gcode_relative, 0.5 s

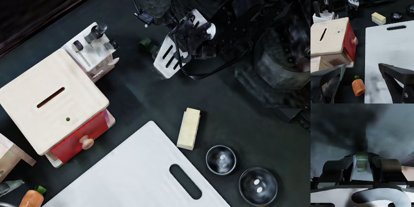R 192 -294 22, 56 16 -81, -27 96 0, 20. L 74 74 119, 15 -81 -56, -98 -3 -21, 61. Camera -110 -25 697, 30 -25 -92, -65 -76 0

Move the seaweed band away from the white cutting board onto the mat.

T1 G91 G1 X0.3 Y0.1 Z-1.4 A0.0 B0.0 C0.0 S13.2
